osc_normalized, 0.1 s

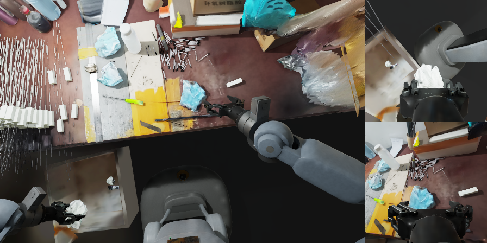R 479 -171 849, 57 33 -75, 9 -94 -33, 103. L 112 419 711, -27 -35 -90, -55 -71 44, 60. Camera 334 -26 1646, 9 -2 -100, -13 -99 1

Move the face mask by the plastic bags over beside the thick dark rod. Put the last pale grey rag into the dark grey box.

[-0.033, -0.058, 0.003, -0.012, -0.049, 0.074, -1.00, -0.039, 0.023, -0.173, 0.065, -0.022, -0.076, -0.03]
